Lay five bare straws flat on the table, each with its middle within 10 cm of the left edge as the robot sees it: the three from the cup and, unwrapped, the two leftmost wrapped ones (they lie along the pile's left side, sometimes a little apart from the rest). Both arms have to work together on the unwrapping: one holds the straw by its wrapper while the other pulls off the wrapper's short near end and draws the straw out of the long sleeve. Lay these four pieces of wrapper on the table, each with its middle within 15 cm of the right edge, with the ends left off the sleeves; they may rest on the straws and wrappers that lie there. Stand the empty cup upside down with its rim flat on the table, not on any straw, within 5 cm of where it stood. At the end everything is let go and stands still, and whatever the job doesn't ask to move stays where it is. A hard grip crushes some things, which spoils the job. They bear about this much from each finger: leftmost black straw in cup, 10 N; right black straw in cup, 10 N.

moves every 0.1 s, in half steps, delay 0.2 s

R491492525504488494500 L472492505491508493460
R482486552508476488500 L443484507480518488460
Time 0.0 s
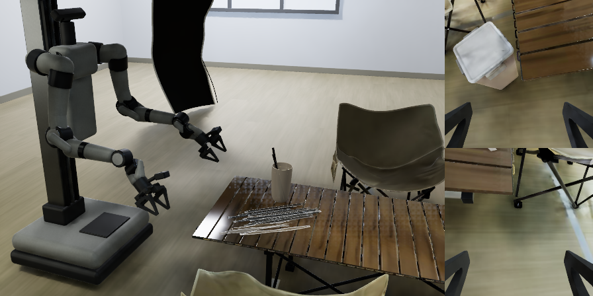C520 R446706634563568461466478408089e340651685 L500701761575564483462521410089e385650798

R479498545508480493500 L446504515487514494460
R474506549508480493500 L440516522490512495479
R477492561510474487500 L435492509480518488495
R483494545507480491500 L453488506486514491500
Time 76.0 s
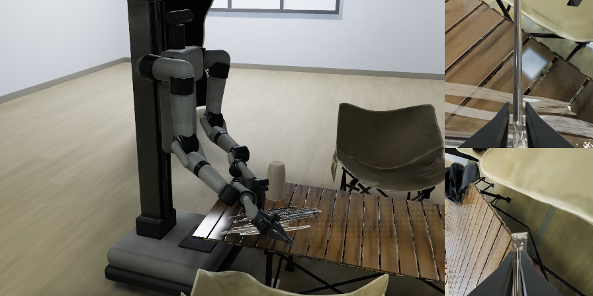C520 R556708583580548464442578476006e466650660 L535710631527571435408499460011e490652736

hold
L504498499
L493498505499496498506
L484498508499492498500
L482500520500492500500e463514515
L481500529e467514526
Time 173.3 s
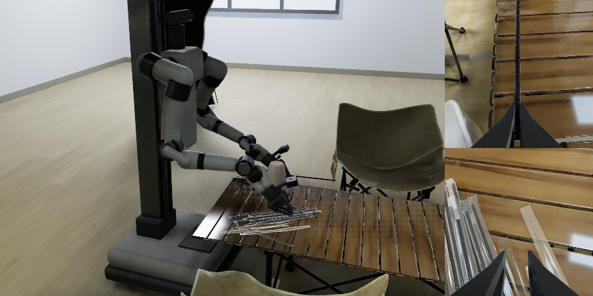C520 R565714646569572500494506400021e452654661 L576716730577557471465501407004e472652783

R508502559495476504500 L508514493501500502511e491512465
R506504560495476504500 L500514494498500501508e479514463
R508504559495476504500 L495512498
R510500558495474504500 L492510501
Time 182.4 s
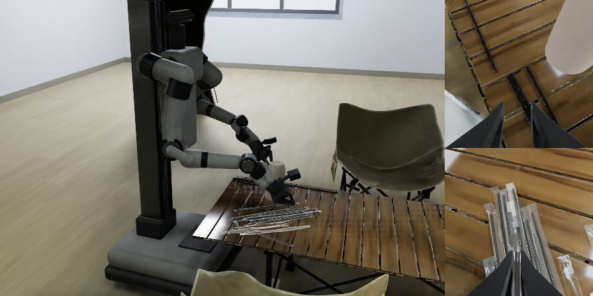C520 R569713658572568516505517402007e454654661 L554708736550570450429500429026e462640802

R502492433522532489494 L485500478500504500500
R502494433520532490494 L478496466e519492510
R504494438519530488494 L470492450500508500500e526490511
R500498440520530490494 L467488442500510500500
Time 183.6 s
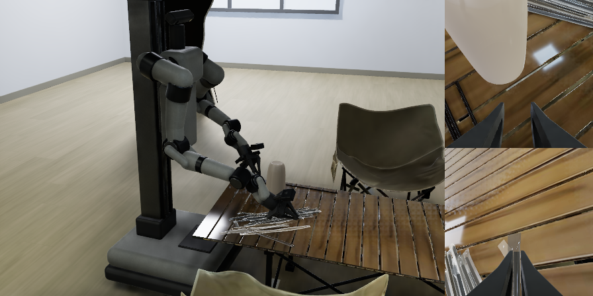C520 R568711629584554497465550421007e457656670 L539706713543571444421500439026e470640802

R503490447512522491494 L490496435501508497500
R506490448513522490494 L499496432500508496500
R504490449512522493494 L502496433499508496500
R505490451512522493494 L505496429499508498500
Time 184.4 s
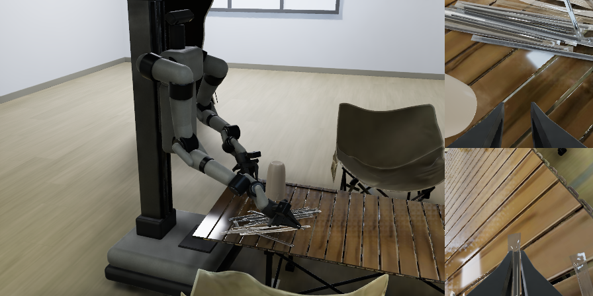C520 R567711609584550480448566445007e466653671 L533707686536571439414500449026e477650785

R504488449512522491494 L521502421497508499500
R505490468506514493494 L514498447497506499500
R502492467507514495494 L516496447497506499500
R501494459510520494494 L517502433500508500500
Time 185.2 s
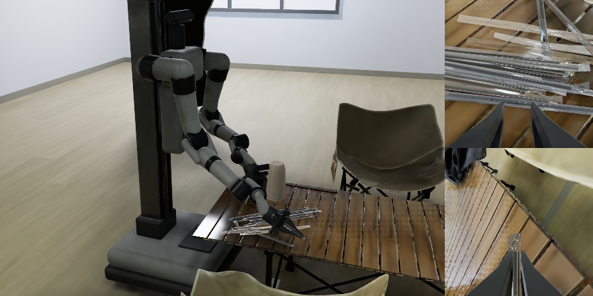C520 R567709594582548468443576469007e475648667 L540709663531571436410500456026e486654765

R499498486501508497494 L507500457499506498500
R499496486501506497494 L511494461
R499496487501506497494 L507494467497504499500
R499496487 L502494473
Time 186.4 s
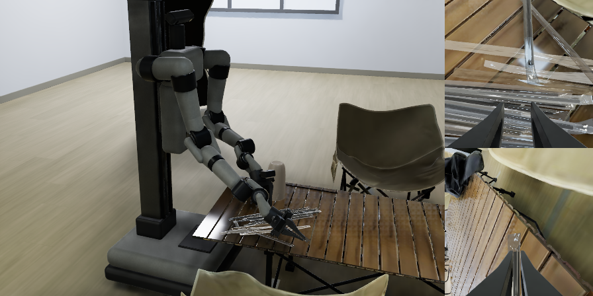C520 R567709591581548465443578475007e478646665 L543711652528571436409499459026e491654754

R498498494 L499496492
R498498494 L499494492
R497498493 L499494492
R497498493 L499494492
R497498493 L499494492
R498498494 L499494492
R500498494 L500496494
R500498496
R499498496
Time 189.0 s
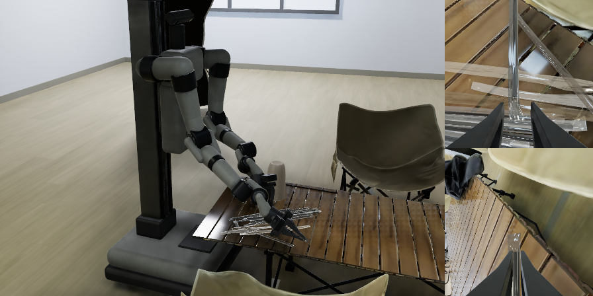C520 R567709590580548464443578476007e478646665 L543711641527571435408499461026e493653745

L509498490
L511498489
L513498489
L512496493
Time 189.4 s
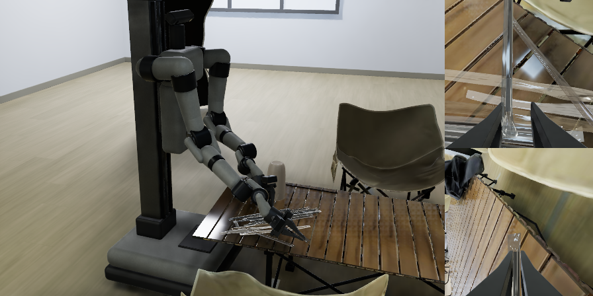C520 R567709590580548464443578476007e478646665 L543711638527571435408499460026e493652742

R500502500500500500506 L510498498500498500481
L507500502502498499480
L505500502502498499491
hold
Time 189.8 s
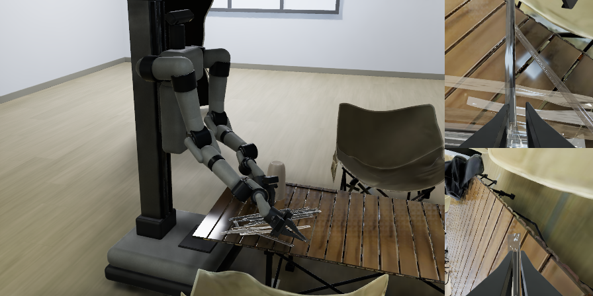C520 R567709590580548464443578476007e478646665 L545710637528571435408499460011e494651740

hold
hold
hold
hold
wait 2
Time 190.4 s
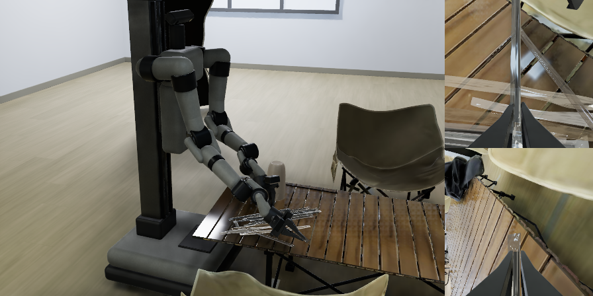C520 R567709590580547464443578476007e478646665 L546710637529571435409500459007e494651740

L498500507
L494502513
L494500513
L495502515
L494504517
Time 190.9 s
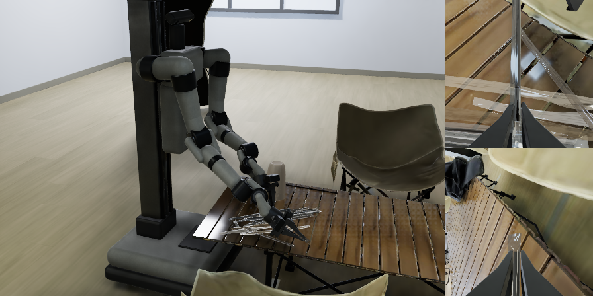C520 R567709590580547464443578476007e478646665 L546709637529570435409500459007e494652741

L493504516
L493504516
L493504516
L495504515
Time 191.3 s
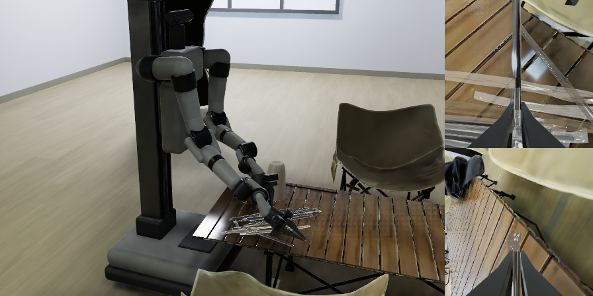C520 R567709590580547464443578476007e478646665 L545709639529570435409501459007e493652743

L493504516
L492502518
L493504516
L493504516
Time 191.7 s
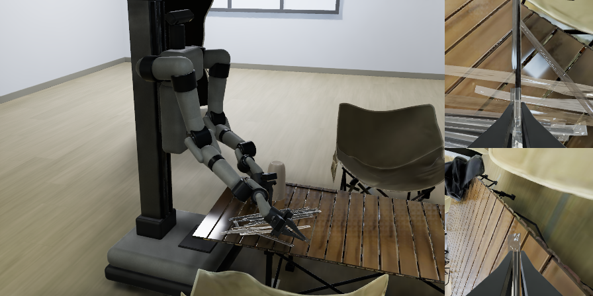C520 R567709590580547464443578476007e478646665 L544709642530570435409501459007e492653745

L491504516
L493504516
L493504516
L491504516
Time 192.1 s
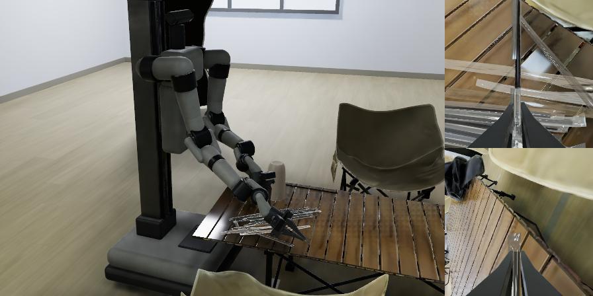C520 R567709590580547464443578476007e478646665 L543709644530570435409501459007e491653748

L491504514
L489506515
L489504515
L489504515
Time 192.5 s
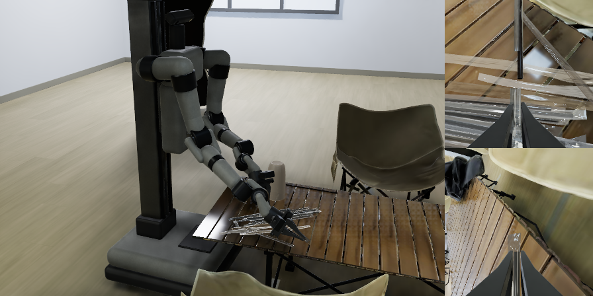C520 R567709590580547464443578476007e478646665 L542709647530570435409501459007e490654750

L489506515
L489506515
L489506515
L493504509
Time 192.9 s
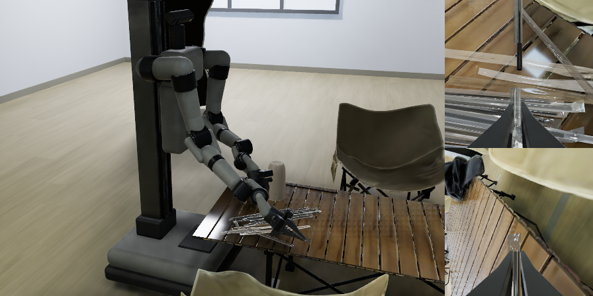C520 R567709590580547464443578476007e478646665 L541709649530570435409501459007e489654752

L493504505
L494502502
L494502502
L494502502
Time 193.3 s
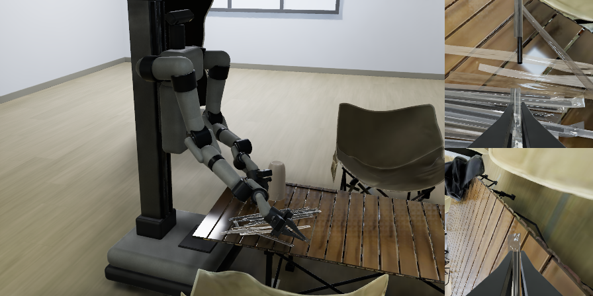C520 R567709590580547464443578476007e478646665 L541710650530570435409501459007e489654754

L494502502
L494502502
L497504503
hold
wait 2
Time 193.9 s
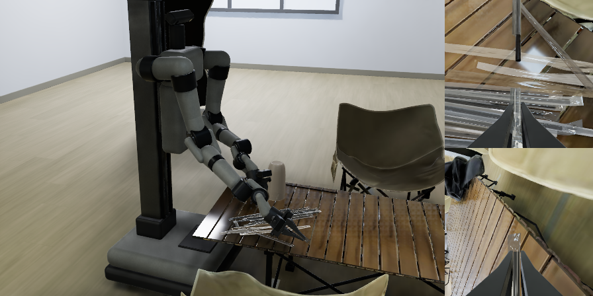C520 R567709590580547464443578476007e478646665 L540710650529570435409501459007e489654754

L471506492500506500500
L443512481500512500500
L447514484501510502500
L454516488502510499500
L449514484503512497500
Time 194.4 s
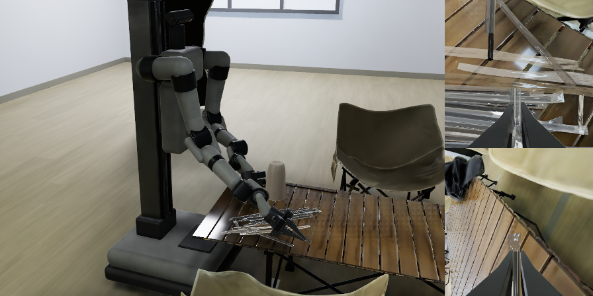C520 R567709590580547464443578476007e478646665 L532711647525570433407499464007e488654754

L455508483504510499500
L457508483502510499500
L452512480501512497500
L457510483501510497500
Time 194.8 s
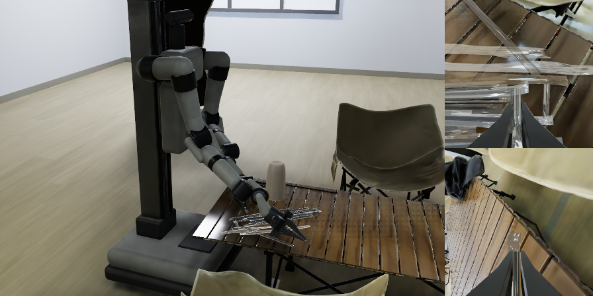C520 R567709590580547464443578476007e478646665 L521715645519572434404499472007e486655753

L455508479500510500500
L457512478501512497500
L470518484501508497500
L485522489
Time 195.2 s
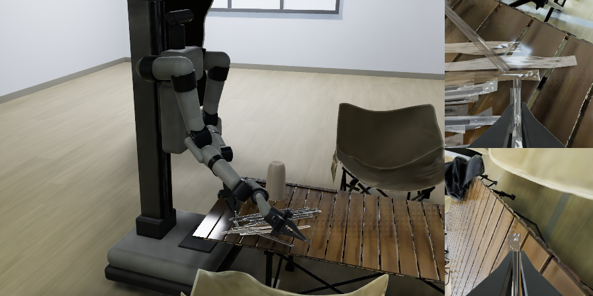C520 R567709590580547464443578476007e478646665 L512717643514573433402500478007e485655752

L502512493497500499516
L507502495499500498516
L506496493499500498511
L506496493
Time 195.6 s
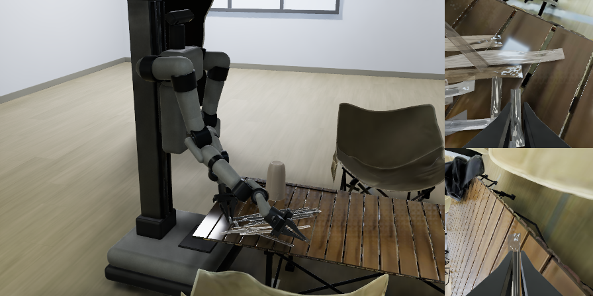C520 R567709590580547464443578476007e478646665 L507721641513573433402500481020e484655751

L504496494
L505498496
L505498496
L519472499499498498500
L535446501499496498500
L556452502497490499500
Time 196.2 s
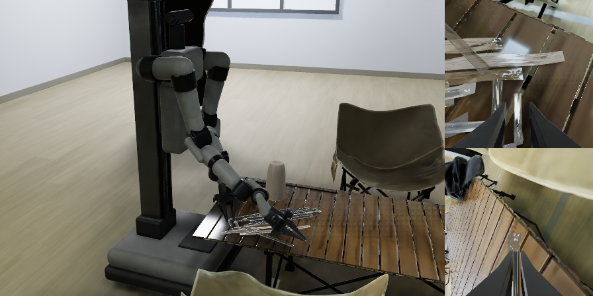C520 R567709590580547464443578476007e478646665 L508720641513574433402499480022e484655751

L571478505497488499500
L565500513500488500500
L563494508498488501500
L564492505498488501500
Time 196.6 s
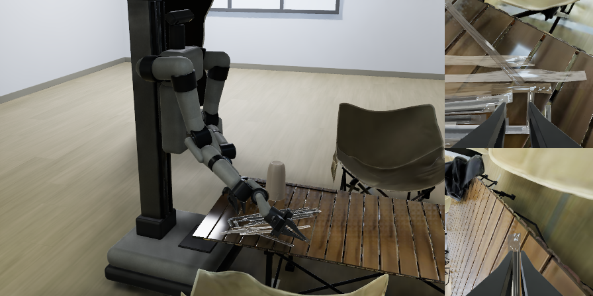C520 R567709590580547464443578476007e478646665 L519713641519572433404500474022e486655751

L562492504497488499500
L535490497496494501500
L526494496496496501500
L529494497498496501500
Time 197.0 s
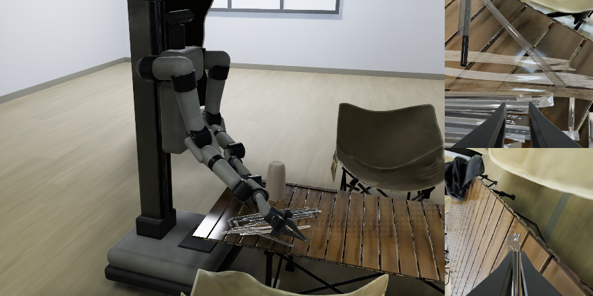C520 R567709590580547464443578476007e478646665 L532712644525572435406501465022e488654750

L534492500498494501500
L526492496
L520494496498496501500
L516496498
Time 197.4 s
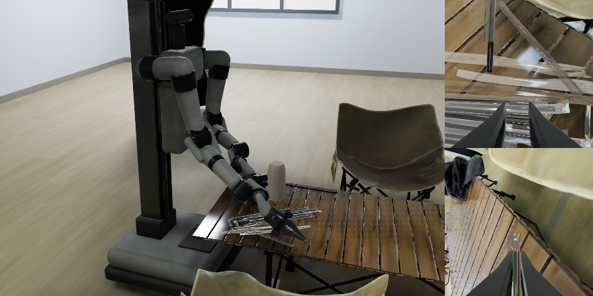C520 R567709590580547464443578476007e478646665 L537712645527571435408501462022e489654749

L516494496
L516496498498498501500
L519496499498496501500
L514496497
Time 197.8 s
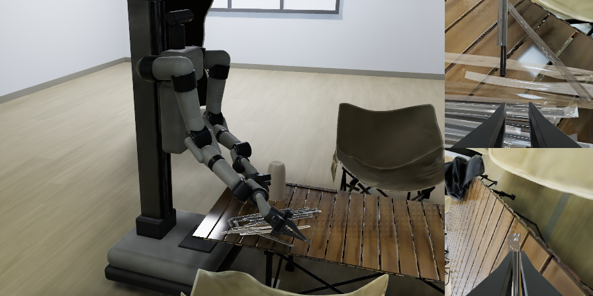C520 R567709590580547464443578476007e478646665 L539712645529571436408501460022e490654749

L507496495
L504496494
L502496495
L503496497
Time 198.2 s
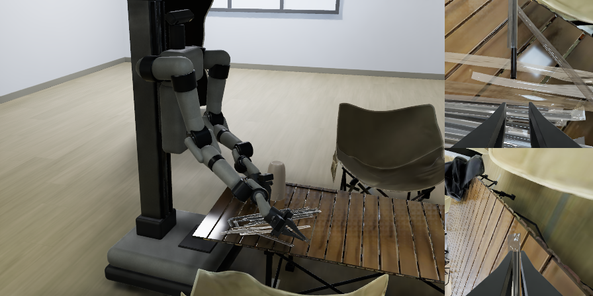C520 R567709590580547464443578476007e478646665 L541712645529571436409501459022e490654748

L503496497
L503496497
L503496497
L503496497
L503496497
L503496497
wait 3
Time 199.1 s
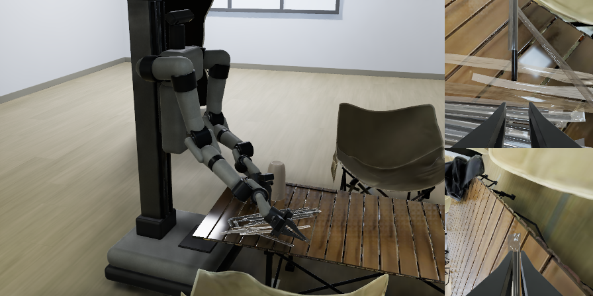C520 R567709590580547464443578476007e478646665 L542711645529571436409501459022e491653747

hold
L508500482
L518502463
L524496456499500498493
L525492458499500498493
L520496469499500498495
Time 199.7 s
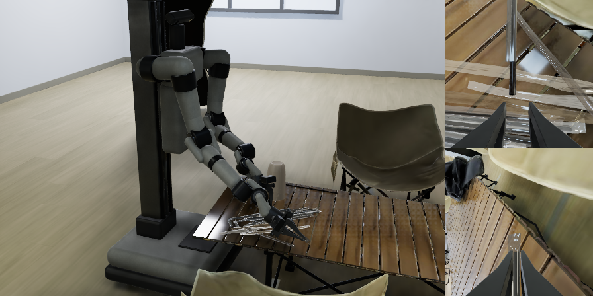C520 R567709590580547464443578476007e478646665 L543712640528571436409499459021e492653743

L515498477
L508500488501500497492
L504500499501500497492
L503502503
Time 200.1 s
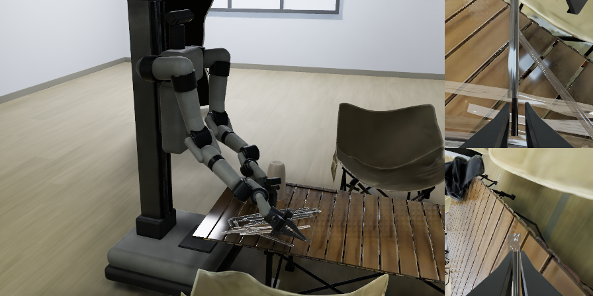C520 R567709590580547464443578476007e478646665 L546711634528571435409499459012e495650737

L501502504
L501502504
L501504504
L494506513
L492504523
L489502528
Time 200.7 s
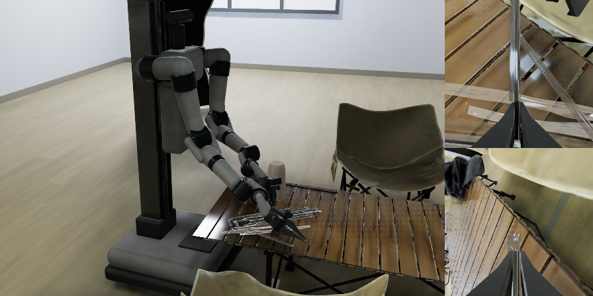C520 R567709590580547464443578476007e478646665 L547711634529570435409499459004e495650737

L487508533
L481510535
L483510539
R499498496 L480512547
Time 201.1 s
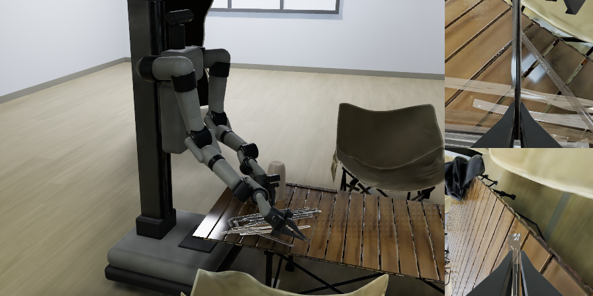C520 R567709590580547464443579476007e478646665 L546709637530569434409499459004e493652741

R497496493 L474522555507500502500
R498488484 L470528561510500503500
R498484479496504500500 L470532565510500503500
R500486483 L469524559507500502500
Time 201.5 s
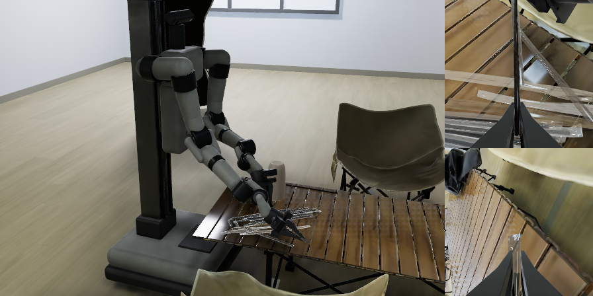C520 R567711593580549466443578477007e478646666 L543707644530568433409500459005e490654749

R502490489 L470520555
R502494493 L471518552
R500496494 L472518554
R500496496 L472516554
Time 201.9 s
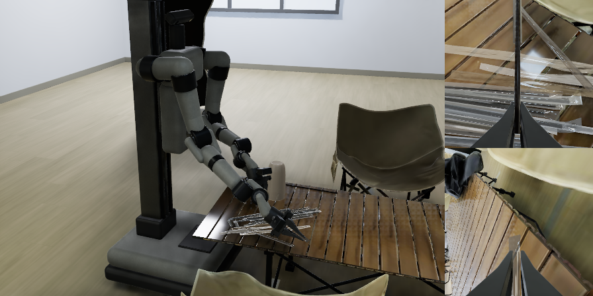C520 R567710591580548465443578476007e478646665 L539708653530569434409500459004e487655758

R500496494 L471520557
R500496496 L471520557
R500496496 L471520557
R500494494 L468524562507500502500
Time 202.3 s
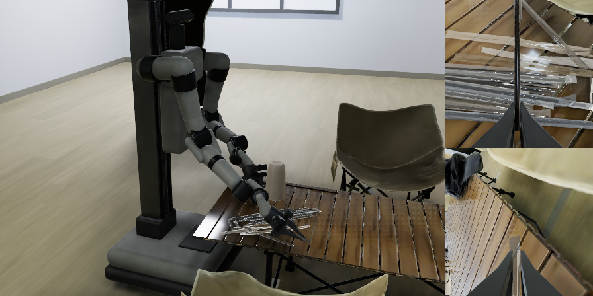C520 R567710591580548465443578477007e478646665 L536707659530568433409500459004e485655765

R498492490 L468526562507500502500
R499490487 L468530566507498502500
R501488487 L467528564508498503500
R501488487 L468526560508500503500
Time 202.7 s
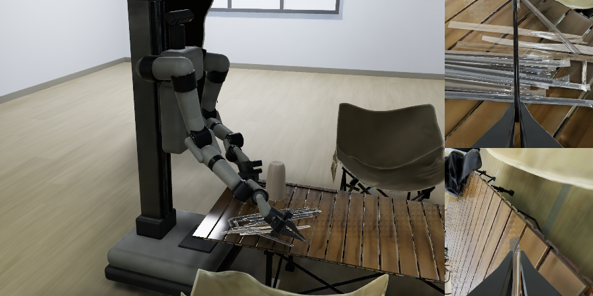C520 R567711592580549466442578477007e478646666 L532707667530567432408500460005e482653773

R500494496 L481512544
L488506535
R499504503 L490506523
R500506504 L491506521
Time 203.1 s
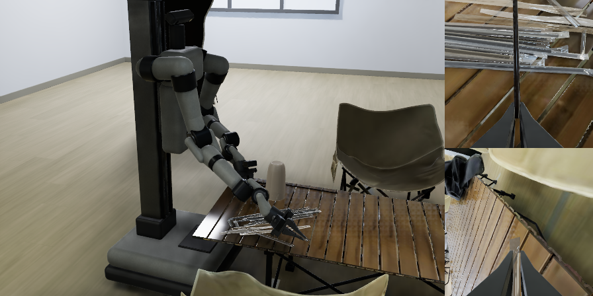C520 R568708590580548464443578476006e479646665 L527710677528570434408499460004e479651781

R500506504 L492504518
R499504503 L491506521e482496514
R499504503 L491504521e482498514
R500504504 L489504521
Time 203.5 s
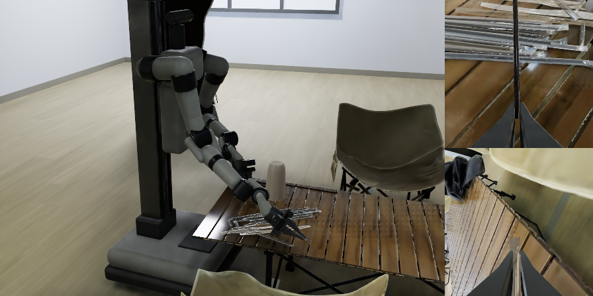C520 R568708590580547464443578476006e479646665 L527711679528570434409499459004e478651783

R500504504 L490506519
R500504504 L492506514
R498506505 L495504508
R498506507 L498502505
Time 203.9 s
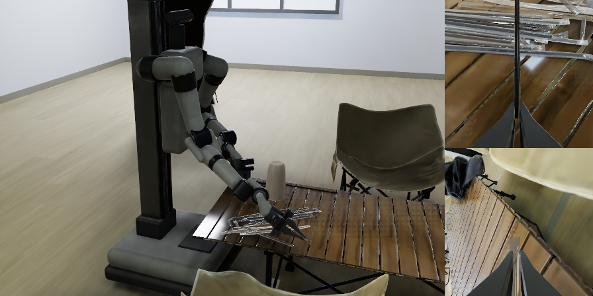C520 R568708590580547464443578476006e479646665 L525711682529570435409499459004e476650785

R498506505 L498502505
R500504504 L498502505
R500504504 L498502505
R498506505 L498502505
R498506507 L498504505
R500506504 L498504505
R500504504 L498502505
R500504504 L500502504
R500506504 L500502504
R498506505 L500504504
R500504504 L500504504
R500506504 L499502503
R498506505 L497502503
R500504504 L497504503
R500504504 L497504503
R498506505 L497504503
R500506504 L499502503
R498506505 L497504503
R500504504 L499502503
R498506505 L500502504
R498506505 L500502504
R498506507 L499502503
R500506504
R500506504
R500506504 L491500531
R500504504 L480496559499500496500
R500504504 L480504548
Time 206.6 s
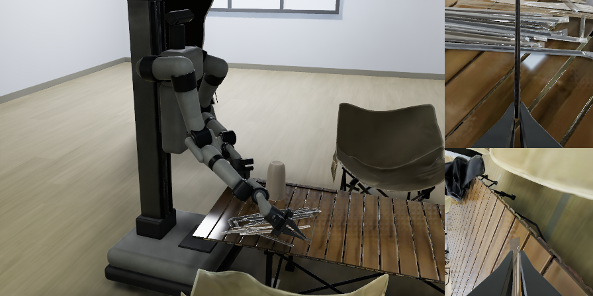C520 R568708590580547464443578476006e479646665 L525710683529569434409500459004e475649788

R498506511497494503500 L486494546493500498500
R496508517494492507500 L506472554481500495500
R498506518492490507500 L510474569482500492500
R494518528492488514500 L498478565483502494500
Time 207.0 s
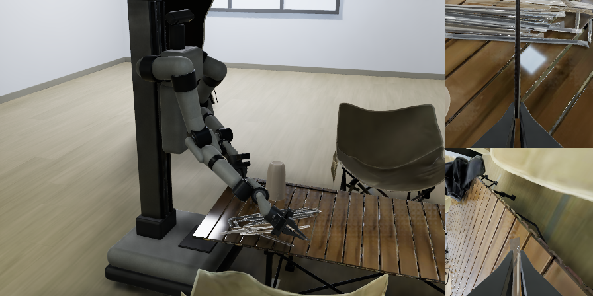C520 R568707589580547463443577472006e478646666 L525706694533562429409501459004e473642797

R490520534489484517500 L494472560479504495500e533432562
R490516536489482517500 L499470563478504493500e550426558
R490516525494488511500 L508486548491500493500
R490518523492488512500 L511488549492500495500
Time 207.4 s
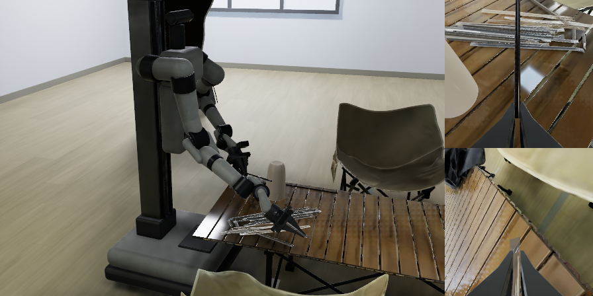C520 R567708594580551467439570461006e475648667 L525699705534548419408498461004e476632809

R492516529489484515500 L507476555481498495500
R492516535488482518500 L511478571482500492500
R489518539486480520500 L516480569483496494500e553446516
R486522542485478521500 L522482567483492496500e548456507
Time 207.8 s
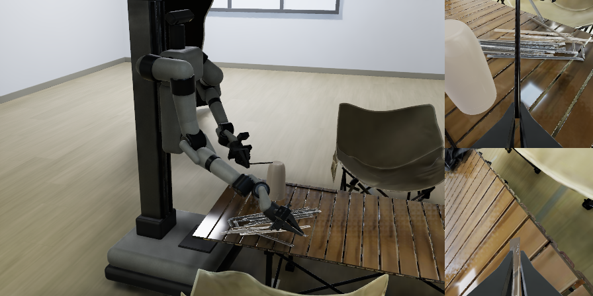C520 R567709598578555470438561450006e472650668 L529693716537535414408500461004e483622815

R487520533489484517500 L526486550490494495500
R485520534488484520500 L540488542490488497500
R486518540481478522500 L542492546486484501500
R488520547479474523500 L549506543491478504500
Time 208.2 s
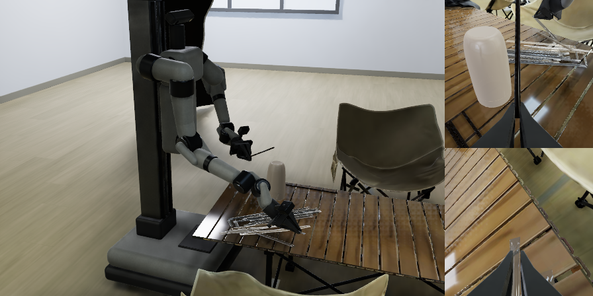C520 R565710603575560473438549439006e468652668 L531691725541526412410497457004e488616817

R483526543480476527500 L554514533495474508500
R482534535482478526500 L560524517497468514500
R489534528483478522500 L568532510500466517500
R489546515484480519516 L569534505500464517500e490538480
